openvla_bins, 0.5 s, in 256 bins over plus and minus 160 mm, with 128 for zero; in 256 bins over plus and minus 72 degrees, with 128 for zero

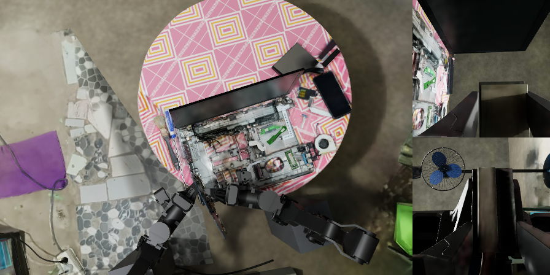R 5 159 1327, -99 -16 6, 4 13 99, 27. L -26 135 1335, 59 -80 13, 2 -15 -99, 27. Camera 1511, 0 -11 -99

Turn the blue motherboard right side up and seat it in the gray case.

128 128 128 128 128 128 0 127 129 127 128 128 128 161
